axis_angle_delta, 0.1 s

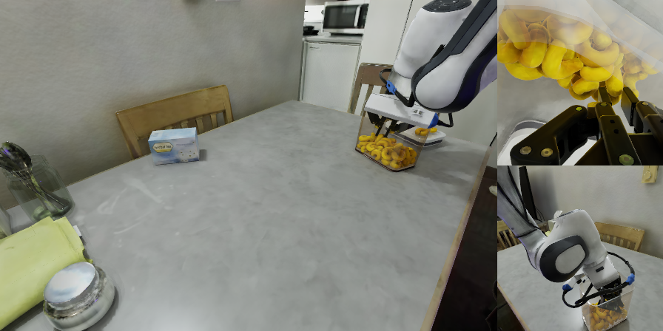R 552 -316 57, 21 -35 -91, 97 16 17, 18. Camera 371 419 365, 60 -59 -53, -71 -70 -3

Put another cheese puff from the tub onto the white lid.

position: 0.0 0.0 0.0; gripper: 1.5
